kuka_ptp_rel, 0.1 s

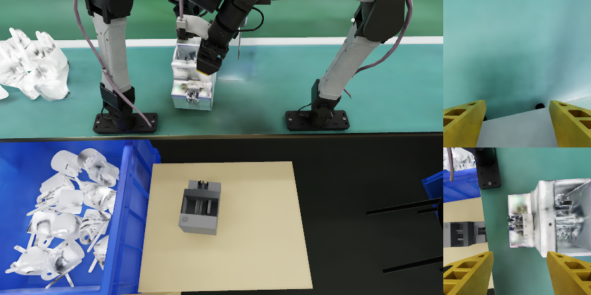R joints 79 86 81 -58 -1 -2, 64 48 212, 7 45 -89, 99 -14 0, 56. L joints -35 110 73 -51 16 -29, 259 72 36, -14 -24 -96, -9 -96 25, 66. Camera -447 11 691, 46 -1 -89, -2 -100 0

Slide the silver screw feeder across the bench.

R: GRIP(54.4)
L: PTP_REL {A1 -0.10, A2 -0.57, A3 -0.75, A4 0.50, A5 -0.19, A6 -0.32}
L: GRIP(65.7)
